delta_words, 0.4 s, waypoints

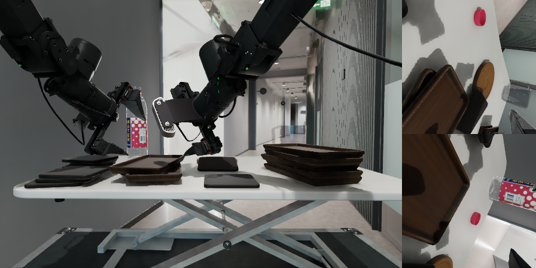R -45 24 572, -54 54 64, -37 -84 40, 88. L -153 22 575, 45 54 71, 32 -84 43, 88. Camera 107, 0 4 100, 100 0 0

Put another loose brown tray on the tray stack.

R left 6 down 12 near 13 tipnear 3 ccw 1 tipright 2 L right 1 down 13 near 10 tipnear 4 tipleft 1
